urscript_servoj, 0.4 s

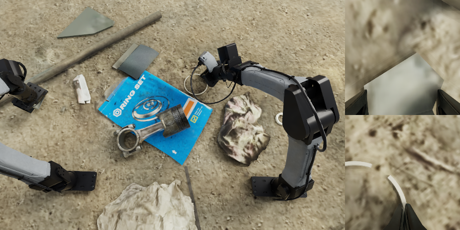R joints 25 131 88 -14 -18 -21, 473 -126 15, 35 50 -79, 79 -62 -4, 3. L joints 27 110 65 -31 -16 -38, 321 613 22, 8 36 -93, 92 -38 -7, 64. Camera 61 0 725, 29 1 -96, 3 -100 -1
servoj([0.4318, 2.2827, 1.5422, -0.2424, -0.3076, -0.3718]) # right
rq_move(247) # right
servoj([0.4630, 1.9188, 1.1356, -0.5446, -0.2828, -0.6676]) # left
rq_move(88) # left

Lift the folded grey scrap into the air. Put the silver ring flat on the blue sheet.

servoj([0.6249, 2.2964, 1.8096, -0.3921, -0.1729, -0.2005]) # right
rq_move(254) # right
servoj([0.4390, 1.7915, 1.2164, -0.6712, -0.2928, -0.6940]) # left
rq_move(104) # left
